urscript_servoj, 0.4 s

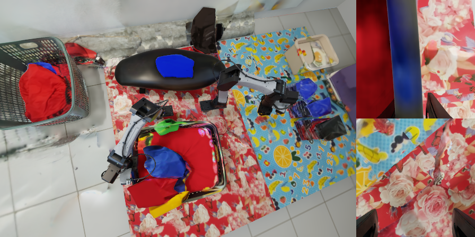R joints -116 66 68 -67 5 6, -125 -441 409, -26 -35 -90, -84 55 3, 69. L joints 140 103 83 -57 -19 -31, -327 414 320, -36 -12 -92, 8 98 -15, 23. Camera -214 241 1160, 15 -16 -98, -17 -98 13
servoj([-2.0197, 1.1459, 1.1870, -1.1643, 0.0838, 0.1038]) # right
rq_move(76) # right
servoj([2.4494, 1.7895, 1.4421, -1.0021, -0.3266, -0.5432]) # left
rq_move(196) # left

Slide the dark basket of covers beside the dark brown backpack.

servoj([-2.2175, 1.1185, 1.1427, -1.1490, 0.2308, 0.2503]) # right
servoj([2.4365, 1.7777, 1.3965, -1.0506, -0.3361, -0.6774]) # left
rq_move(255) # left
